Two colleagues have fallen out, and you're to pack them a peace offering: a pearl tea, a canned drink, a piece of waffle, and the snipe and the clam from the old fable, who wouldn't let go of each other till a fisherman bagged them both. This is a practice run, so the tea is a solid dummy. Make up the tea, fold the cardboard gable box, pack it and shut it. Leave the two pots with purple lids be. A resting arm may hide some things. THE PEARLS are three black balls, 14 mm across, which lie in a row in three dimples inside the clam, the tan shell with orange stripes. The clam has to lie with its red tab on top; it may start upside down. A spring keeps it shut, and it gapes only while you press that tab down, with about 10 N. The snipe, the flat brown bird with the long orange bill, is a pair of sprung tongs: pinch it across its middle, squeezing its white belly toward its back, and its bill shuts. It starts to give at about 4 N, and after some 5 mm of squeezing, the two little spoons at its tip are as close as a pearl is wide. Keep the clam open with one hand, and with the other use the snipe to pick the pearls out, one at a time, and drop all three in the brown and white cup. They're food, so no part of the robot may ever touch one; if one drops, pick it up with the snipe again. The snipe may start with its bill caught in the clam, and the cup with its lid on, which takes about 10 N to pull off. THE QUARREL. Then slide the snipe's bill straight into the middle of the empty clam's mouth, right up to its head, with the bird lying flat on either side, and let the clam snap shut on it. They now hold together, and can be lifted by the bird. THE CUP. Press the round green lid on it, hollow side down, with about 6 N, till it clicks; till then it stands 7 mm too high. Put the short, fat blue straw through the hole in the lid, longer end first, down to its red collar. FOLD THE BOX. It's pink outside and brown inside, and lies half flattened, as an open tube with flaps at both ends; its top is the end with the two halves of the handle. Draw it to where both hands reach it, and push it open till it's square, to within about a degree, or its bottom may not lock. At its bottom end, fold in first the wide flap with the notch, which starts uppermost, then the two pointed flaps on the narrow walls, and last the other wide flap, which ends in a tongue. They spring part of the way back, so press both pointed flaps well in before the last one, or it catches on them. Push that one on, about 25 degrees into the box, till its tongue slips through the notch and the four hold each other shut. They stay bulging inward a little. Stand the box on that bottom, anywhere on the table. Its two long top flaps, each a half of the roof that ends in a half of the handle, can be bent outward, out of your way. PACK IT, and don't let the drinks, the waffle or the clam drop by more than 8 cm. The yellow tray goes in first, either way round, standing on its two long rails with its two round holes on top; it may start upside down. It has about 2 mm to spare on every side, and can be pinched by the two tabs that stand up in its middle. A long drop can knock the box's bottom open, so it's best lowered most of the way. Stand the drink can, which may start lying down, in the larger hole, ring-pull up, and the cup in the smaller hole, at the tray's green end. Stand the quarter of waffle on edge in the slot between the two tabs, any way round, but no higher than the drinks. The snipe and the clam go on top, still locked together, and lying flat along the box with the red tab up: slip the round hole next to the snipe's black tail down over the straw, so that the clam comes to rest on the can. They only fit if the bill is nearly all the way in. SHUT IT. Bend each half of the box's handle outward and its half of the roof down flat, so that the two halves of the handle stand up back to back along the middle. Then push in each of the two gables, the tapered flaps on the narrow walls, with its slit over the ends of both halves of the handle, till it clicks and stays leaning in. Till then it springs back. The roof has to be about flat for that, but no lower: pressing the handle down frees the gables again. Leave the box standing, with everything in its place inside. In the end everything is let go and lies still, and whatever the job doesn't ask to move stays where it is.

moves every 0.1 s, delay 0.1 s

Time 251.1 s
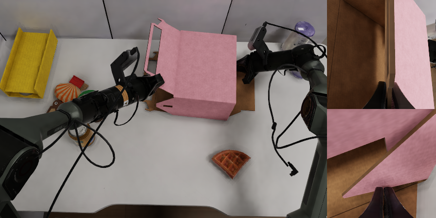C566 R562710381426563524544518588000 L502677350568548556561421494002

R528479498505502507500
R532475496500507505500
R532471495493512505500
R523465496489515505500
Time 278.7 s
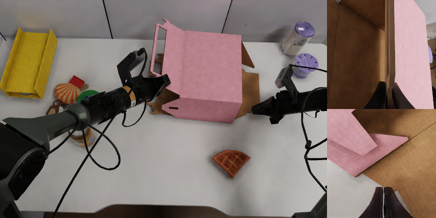C566 R575707339423563510547545576000 L506678349567548557561421495002

R502501493 L500503499
R502502496 L500502500
R501502498 L500502500
R501502498 L499502499
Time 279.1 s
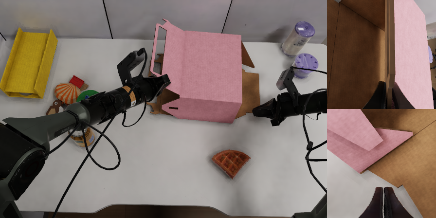C566 R575706337423564509547546575000 L506678349567548557561421495002

R501502498 L499502500
R501502498 L499503500
R501502498 L499503500
R501502499 L499502500
R501502500 L499502500
L499502500
L499502500
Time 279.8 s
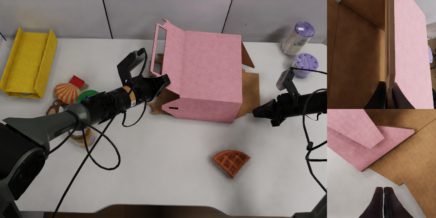C566 R576706336424564509548547575000 L506678349567548557561421495002

L500502500
L499502500
L499502500
L499502500
R496500514504497499500 L499502500
R490499528507494498500 L499502500
R490499529507494499500 L500502500
R486500532507493499500 L500502499
R484500534508492499500 L500502499
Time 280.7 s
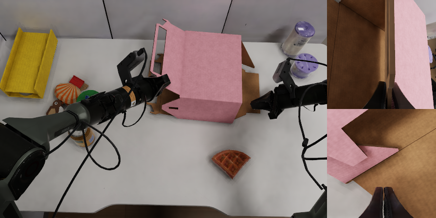C566 R575706343425566510546540579000 L506678350567548557561421495002

R486500528507493500500 L500502500
R479502520505492501500 L500502500
R475504514504491501500 L500502499
R478504509502493501500
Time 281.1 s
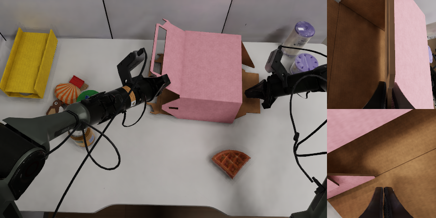C566 R571707354426567510541532586000 L506678350567548557561421495002

R478504504502493501500
R480505501501494502500 L500502500
R482506501501495502500 L499502500
R484505501501496501500
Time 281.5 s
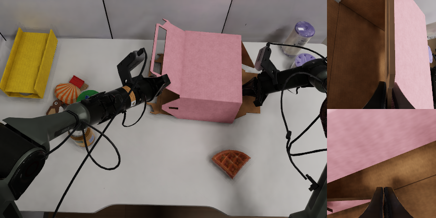C566 R565708356426567507535530589000 L506678350567548557561421495002

R488504498501497501500
R492504497
R495504496 L500502499
R496505494
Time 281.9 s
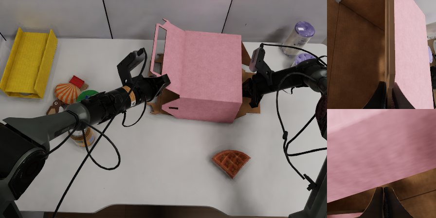C566 R562709355426567504532530590000 L506678350567548557561421495002

R496505494
R496503495
R496502496
R497502496
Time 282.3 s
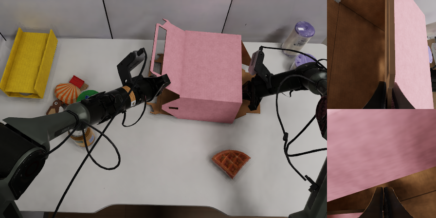C566 R561711354425566505532529590000 L506678350567547557560421495002

R497502496
R497502496
R497501496
R497501496
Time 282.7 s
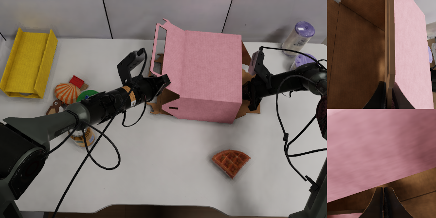C566 R561711354425566506532529590000 L506678350568547557561421494002

R497501497
R497501497
R497501497
R497501497
R498501497
R498501497
R498501497
R498501497
R498501497
R498501497
R498503496 L500502500
R498505495 L500504500
R501504494 L500504500
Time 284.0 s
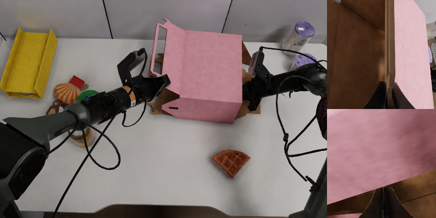C566 R561711354425566506533528590000 L507678350568547557561421494002

R504504494 L500504500
R507503494 L500504499
R510503494 L499503499
R511502493 L499504499
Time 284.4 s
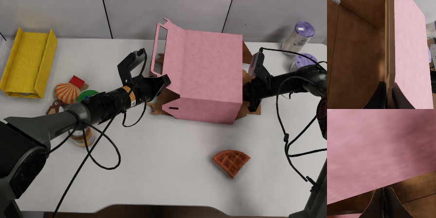C566 R561711353425566506532528590000 L507678350568547557560420493002

R513502491 L499504499
R512501491 L499503499
R512501490 L499503500
R510501490 L499503500
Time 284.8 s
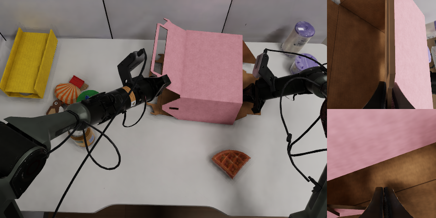C566 R564711352425566507533528590000 L507678350568546557560420493002

R509501490 L499503500
R508500489 L499503500
R508500489 L499503500
R505500491 L499503500
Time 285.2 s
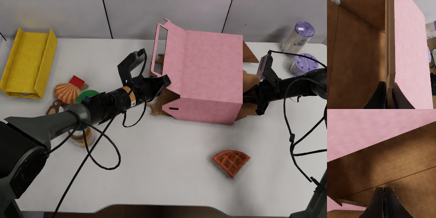C566 R567711351425566508534528590000 L507678350568546557560420493002

R503500492 L499503500
R501500494 L499503500
R501500494 L499503500
R501500494 L499503500
R501500494 L499503500
R501500494 L499503500
R500500494 L499503500
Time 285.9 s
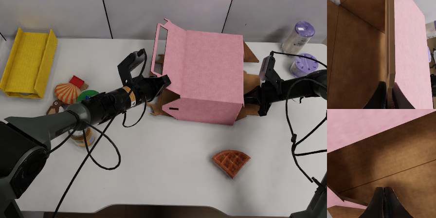C566 R569711350425566507534528590000 L507678350568546557560420493002

R499500496 L499503500
R499500498 L499503500
L499503500
L499503500
L498502500
L499502500
L499502500
L499502500
R504499496498501501500 L499502500
R508498493497503501500 L499502500
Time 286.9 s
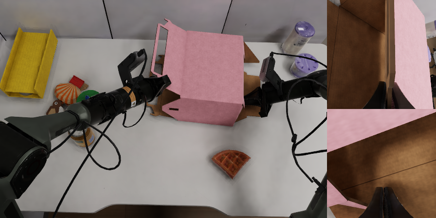C566 R569711349425566506532529590000 L507678350568546556560420493002

R513497489495504500500 L499502500
R515496488495505500500 L499502500
R515495486494506500500 L499502500
R515494485494506500500
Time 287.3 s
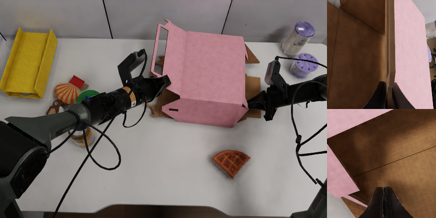C566 R572711344424565504534534587000 L507678350568547556560420494002

R513494486494507500500
R512494489496507499500
R511494494497507499500
R510495500499506498500
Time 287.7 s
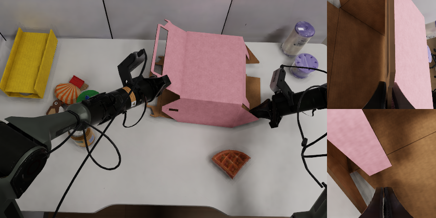C566 R574710337423564501537542583000 L507678350568547557560420494002

R509495502500506498500
R508495502500506498500
R508495501500506498500
R508496502500506498500
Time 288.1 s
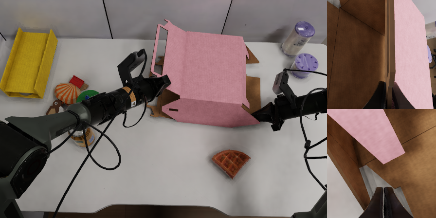C566 R575709334423564501538545581000 L507678350568547557560420494002

R509496502501506498500
R508497505501505497500
R508498507502504497500
R507499510503504497500
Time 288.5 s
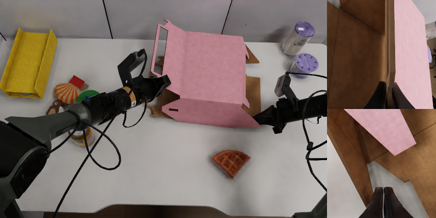C566 R575708331423564501540548578000 L507678350568547557560420494002

R507499510503504497500
R507499510503504497500
R507499511503504497500
R507499511503504497500
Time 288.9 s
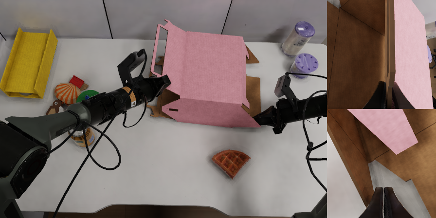C566 R575708331423564500540548578000 L507678350568547557560420494002

R507499511503504497500
R507499511503504497500
R507499511503504497500
R507499511503503498500
R505499509502503498500
R503499507
R502499506
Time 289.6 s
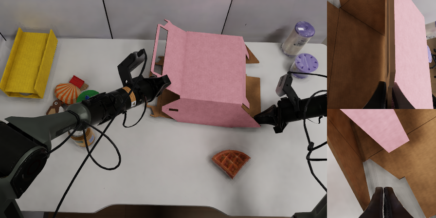C566 R577708332424565502542546578000 L507678350568547557560420494002

R501499506
R501498505
R501498505
R501498505
R501499505
R501499505
R501499505
R501499504
R501499504
R501499504
R501499504
R501499504
R501499504
R501499503
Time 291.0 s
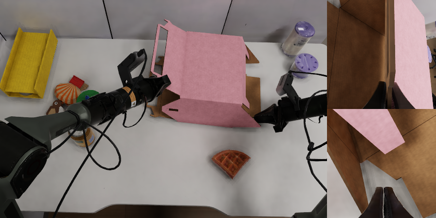C566 R577708333425566504543546578000 L507678350568547557560420494002

hold
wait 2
R502490505 L499500497
R505480509501501500500 L498500493
R499473506502504501500 L498500490
